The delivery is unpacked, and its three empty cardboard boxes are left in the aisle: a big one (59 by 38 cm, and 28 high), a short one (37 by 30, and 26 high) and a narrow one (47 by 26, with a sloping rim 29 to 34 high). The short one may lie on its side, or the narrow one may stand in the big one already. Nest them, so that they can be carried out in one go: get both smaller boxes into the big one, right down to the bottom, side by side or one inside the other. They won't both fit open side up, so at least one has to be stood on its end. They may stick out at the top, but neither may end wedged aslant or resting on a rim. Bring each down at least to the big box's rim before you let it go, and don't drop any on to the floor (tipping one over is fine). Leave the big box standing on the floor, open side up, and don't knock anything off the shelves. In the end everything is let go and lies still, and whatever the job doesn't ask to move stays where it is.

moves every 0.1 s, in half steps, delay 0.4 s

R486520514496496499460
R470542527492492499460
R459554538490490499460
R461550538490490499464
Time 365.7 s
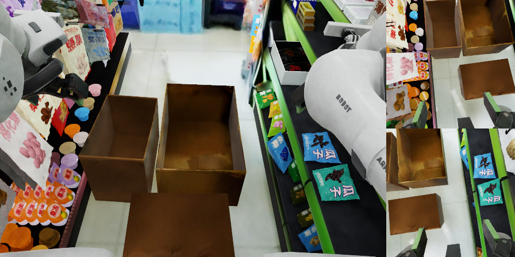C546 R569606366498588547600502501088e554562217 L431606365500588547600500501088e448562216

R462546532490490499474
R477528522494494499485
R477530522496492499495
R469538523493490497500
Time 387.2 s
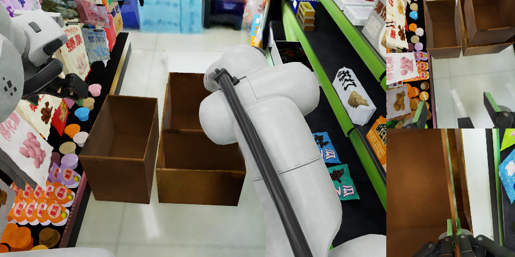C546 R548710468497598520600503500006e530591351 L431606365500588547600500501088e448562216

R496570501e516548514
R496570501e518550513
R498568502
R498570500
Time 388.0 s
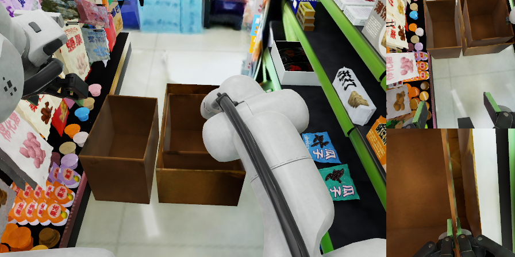C546 R547740466497598519600503501006e533612356 L431606365500588547600500501088e448562216

R498540502
R498530500
R496526501
R498528500
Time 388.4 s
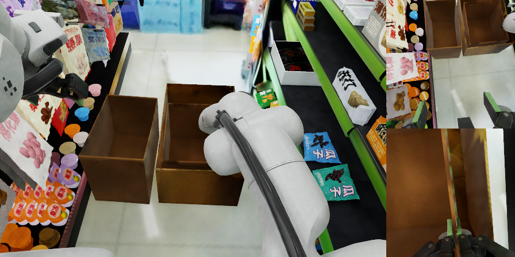C546 R546752465497598520600503500006e535622356 L431606365500588547600500501088e448562216

R500524500
R500518502
R500514500
R498518500e516516500
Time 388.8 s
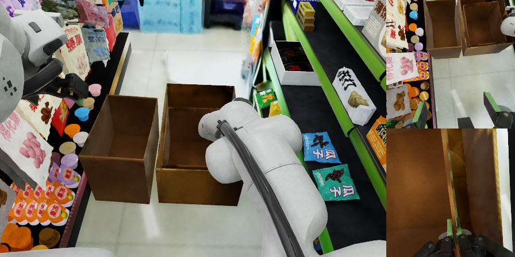C546 R545759464497598520600503500006e536629356 L431606365500588547600500501088e448562216

R498518498e518516499
R502514502
R502508500
R496504501
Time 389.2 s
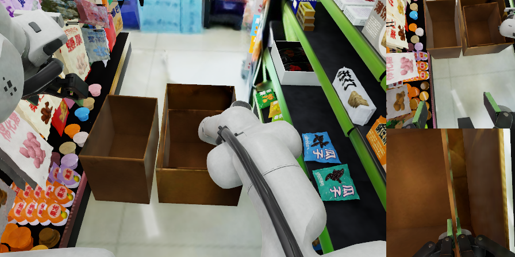C546 R545762464497598520600503500006e537633355 L431606365500588547600500501088e448562216

R498504500
R500504500
R502506498
hold
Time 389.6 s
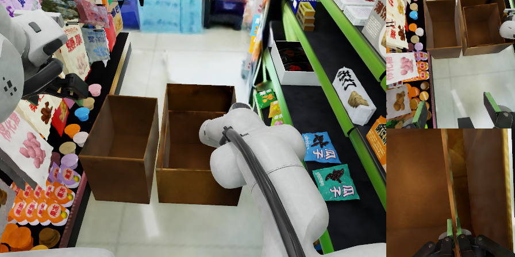C546 R545764465497598520600503500006e539634355 L431606365500588547600500501088e448562216

hold
hold
hold
hold
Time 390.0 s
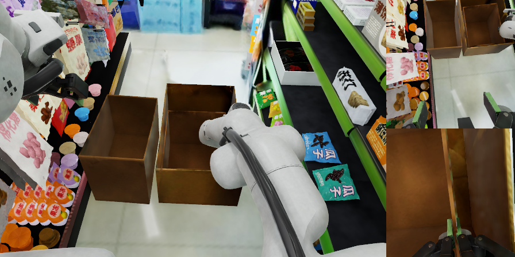C546 R545764465497598520600503500006e539635355 L431606365500588547600500501088e448562216

R500500500500500500523 L500500500500500500467
R500498500500500500523 L500500500500500500467
R500496498500500500522 L500500500500500500470
R501496496498500500512 L500500500500500500479
R501482492 L500500500500500500489
R501470490
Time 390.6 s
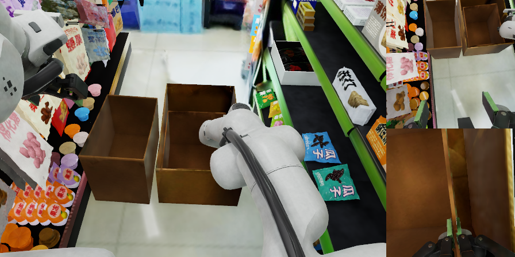C546 R545764465497598520600503500011e539635355 L431606365500588547600500501079e448562216

R500448484 L508522515494508501500
R499436480 L518542528488514502500
R499454482 L516534528492510501500
R499456480502500500500 L512528529494512501500
